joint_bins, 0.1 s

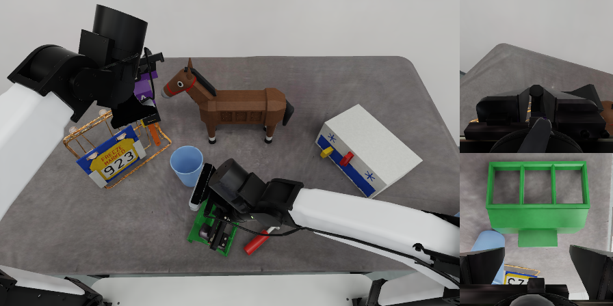R joints 58 93 60 -24 -5 -9, 199 47 103, 21 51 -83, -93 37 0, 80. L joints -28 88 98 -53 -44 148, 405 229 349, 78 37 -51, 42 -91 -1, 18. Camera -5 8 695, 52 -1 -85, -1 -100 0

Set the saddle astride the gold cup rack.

128 128 128 128 128 128 231 137 132 124 134 122 122 0
